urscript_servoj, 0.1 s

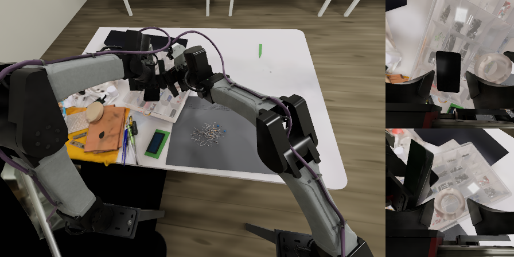R joints 40 152 127 -1 -11 -5, 525 160 69, 56 71 -42, 79 -62 0, 87. L joints -9 117 85 -23 -12 -15, 488 260 68, 59 11 -80, 17 -98 -1, 87. Camera 62 2 564, 45 12 -89, 13 -99 -7
servoj([0.6909, 2.6487, 2.2195, -0.0093, -0.1937, -0.0944]) # right
rq_move(0) # right
servoj([-0.1516, 2.0351, 1.4874, -0.4085, -0.2027, -0.2609]) # left
rq_move(1) # left

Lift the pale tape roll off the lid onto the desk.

servoj([0.6918, 2.6496, 2.2211, -0.0325, -0.1958, -0.0931]) # right
servoj([-0.1470, 2.0443, 1.4806, -0.3918, -0.1963, -0.2546]) # left
rq_move(0) # left
